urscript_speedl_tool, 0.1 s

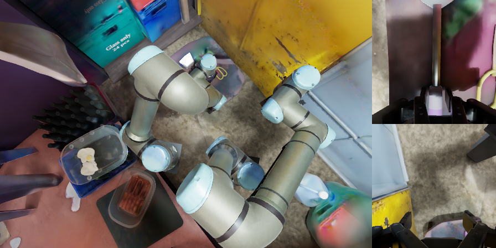R 321 930 215, 1 100 0, -88 1 -47, 85. L 28 1199 390, 0 100 0, 78 0 63, 35. Camera 1391, -8 99 11, 100 9 0

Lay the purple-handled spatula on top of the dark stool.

speedl(in_tool([0.000, 0.000, 0.000, 0.00, 0.00, 0.00]), a=5) # right
rq_move(5) # right
speedl(in_tool([-0.001, -0.006, 0.000, 0.00, 0.00, 0.00]), a=5) # left
rq_move(138) # left
